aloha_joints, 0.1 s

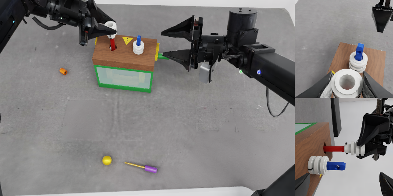R joints 9 99 68 4 -68 -115, 403 -88 222, 19 97 -17, 9 15 98, 70. L joints -12 122 121 -57 56 55, 451 52 234, 8 -87 -49, -100 -10 1, 29. Camera 1 4 704, 46 -7 -89, -4 -100 5
[-0.211, 2.135, 2.106, -1.001, 0.980, 0.957, 0.26, 0.150, 1.729, 1.193, 0.064, -1.195, -2.015, 0.61]

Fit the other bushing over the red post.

[-0.210, 2.130, 2.080, -0.976, 0.979, 0.965, 0.00, 0.150, 1.729, 1.193, 0.063, -1.195, -2.015, 0.62]
